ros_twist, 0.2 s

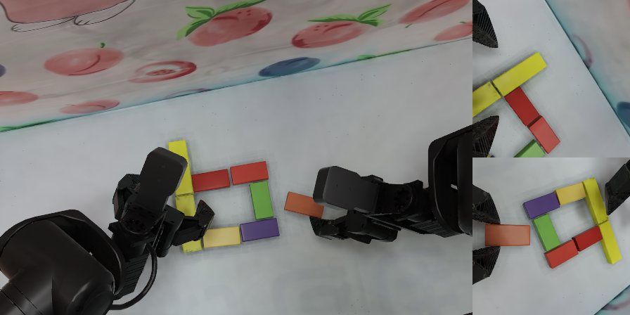R 256 -104 48, 20 41 -89, 90 -44 0, 29. L 330 111 48, 42 -26 -87, -58 -81 -4, 85. Camera 177 45 1011, 19 -4 -98, -20 -98 0

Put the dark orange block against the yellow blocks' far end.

right_twist: {linear: {x: 0.003, y: -0.001, z: 0.000}, angular: {x: 0.00, y: 0.00, z: 0.00}}
right_gripper: {position: 0.000}
left_twist: {linear: {x: -0.001, y: -0.001, z: 0.002}, angular: {x: 0.00, y: 0.01, z: 0.01}}
left_gripper: {position: 0.085}
